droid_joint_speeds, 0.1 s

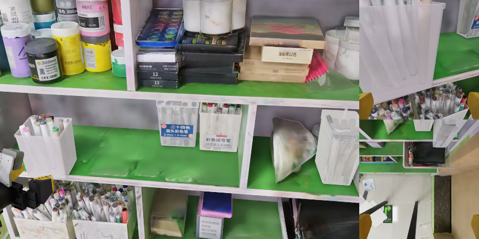R joints -13 77 97 -83 -5 -12, 277 -286 364, 47 -1 -88, 1 -100 1, 94. L joints 44 141 56 70 61 12, 429 452 65, 94 -30 -13, -31 -95 1, 88. Camera -213 21 624, 86 10 -51, 12 -99 0

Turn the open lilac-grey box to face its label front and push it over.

[0.00, 0.00, 0.00, 0.00, 0.00, 0.00, 0.00, 0.10, 0.07, 0.33, -0.29, 0.08, 0.05, 0.07]
